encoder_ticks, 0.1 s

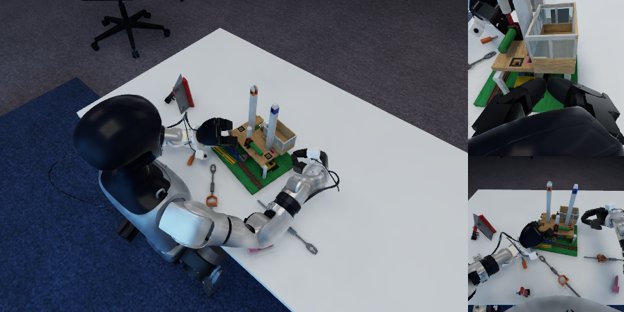R joints -39 -34 5 24 -2 33 34, 389 -152 84, 0 91 -41, 99 -5 -11, 0, tips -11 82 124, -10 91 123, -49 43 59. L joints -31 40 -58 6 62 3 54, 326 21 66, 65 -53 -54, -4 -73 68, 0, tips 4 79 122, 5 85 127, 46 40 57. Camera -106 -358 794, 43 39 -81, 67 -74 0
1608,1661,2105,2318,2028,2419,2430,0,-11,82,124,-10,91,123,-49,43,59,1690,2508,1388,2121,2758,2081,2661,0,4,79,122,5,85,127,46,40,57

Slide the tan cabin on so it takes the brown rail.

1607,1666,2107,2312,2026,2427,2425,0,-11,82,124,-10,91,123,-49,43,59,1682,2499,1389,2131,2756,2076,2663,0,4,79,122,5,85,127,46,40,57
